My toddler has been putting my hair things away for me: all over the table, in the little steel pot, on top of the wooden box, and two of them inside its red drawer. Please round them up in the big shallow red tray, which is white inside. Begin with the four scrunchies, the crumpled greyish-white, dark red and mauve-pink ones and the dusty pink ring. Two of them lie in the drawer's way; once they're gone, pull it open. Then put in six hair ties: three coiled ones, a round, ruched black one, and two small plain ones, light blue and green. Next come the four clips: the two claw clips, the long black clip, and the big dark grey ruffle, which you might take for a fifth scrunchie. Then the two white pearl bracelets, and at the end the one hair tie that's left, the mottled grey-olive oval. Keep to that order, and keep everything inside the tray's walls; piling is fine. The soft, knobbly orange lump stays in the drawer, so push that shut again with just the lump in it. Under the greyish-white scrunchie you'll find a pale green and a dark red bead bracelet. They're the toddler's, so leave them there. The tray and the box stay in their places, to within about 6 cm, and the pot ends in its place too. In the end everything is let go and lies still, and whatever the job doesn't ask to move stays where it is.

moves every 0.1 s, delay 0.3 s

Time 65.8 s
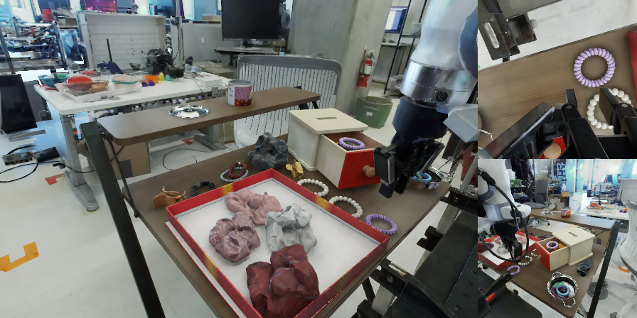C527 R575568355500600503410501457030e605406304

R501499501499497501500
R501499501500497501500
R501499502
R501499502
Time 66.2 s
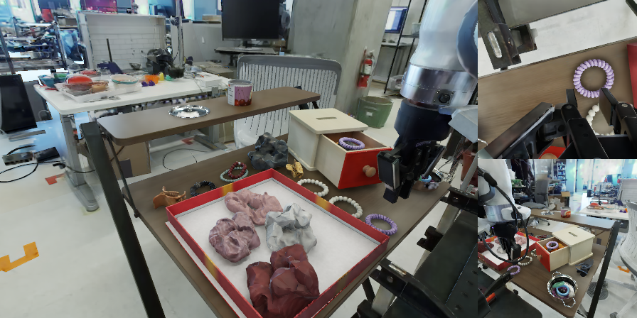C527 R576568353501600500411501455030e607406305

hold
hold
hold
hold
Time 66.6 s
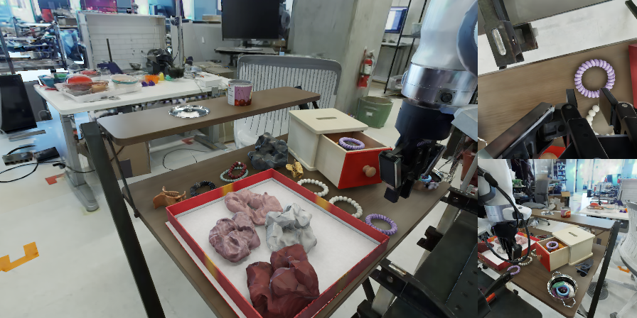C527 R576568354500600500412500453030e608406305

hold
R501510499
R501520498
R501528498
R501536499
R501535501
R500533503
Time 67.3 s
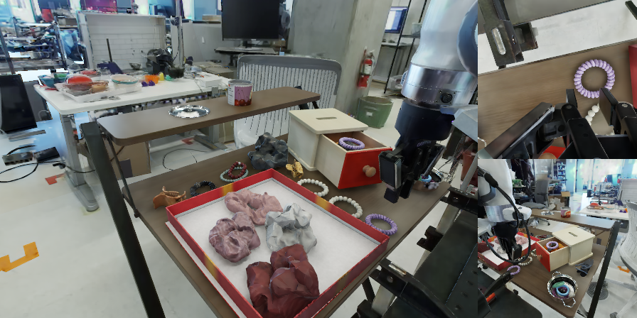C527 R576569353500600500412500452030e607407306

R499526505
R499519506
R499515506
R499513505
